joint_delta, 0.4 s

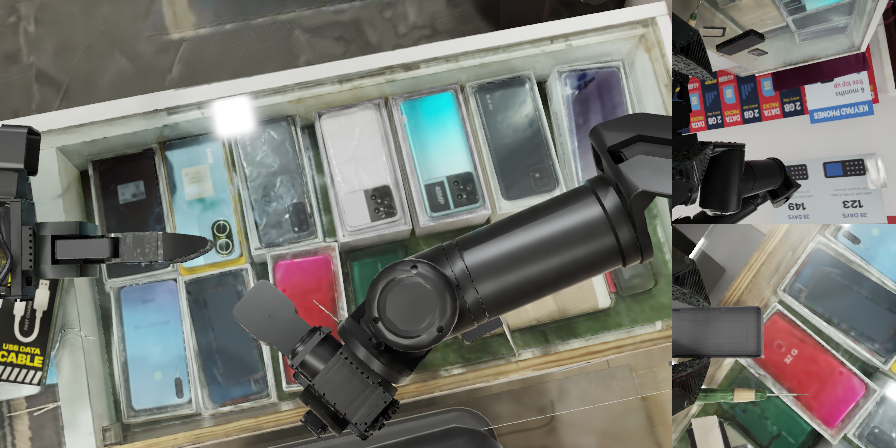R joints -71 -27 106 -121 -141 26 -76, 196 -12 26, 0 1 -100, 59 -80 -1, 47. L joints -67 55 -92 -79 105 49 -64, 359 91 181, -17 -99 -3, -17 0 99, 58. Camera 156 3 1054, 22 -5 -97, -20 -98 0

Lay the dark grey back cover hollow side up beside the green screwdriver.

R477516539512504480528489 L500500500500500500500501
